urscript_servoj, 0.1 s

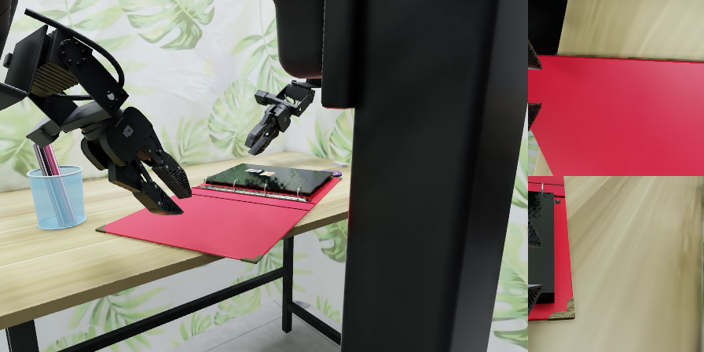R joints -55 -44 63 -61 -70 60 48, 465 -187 65, -2 78 -63, 32 -59 -74, 31. L joints 74 39 41 -127 123 68 25, 45 249 91, 5 -62 -79, 46 -68 56, 29. Camera -480 479 269, 78 -58 -24, -60 -80 0
servoj([-0.9541, -0.7748, 1.1028, -1.0645, -1.2228, 1.0483, 0.8392]) # right
rq_move(182) # right
servoj([1.2831, 0.6884, 0.7205, -2.2230, 2.1427, 1.1865, 0.4354]) # left
rq_move(187) # left

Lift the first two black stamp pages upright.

servoj([-0.9545, -0.7638, 1.1082, -1.0439, -1.2089, 1.0392, 0.8529]) # right
rq_move(183) # right
servoj([1.2884, 0.6742, 0.6887, -2.3041, 2.1984, 1.1123, 0.5151]) # left
rq_move(133) # left
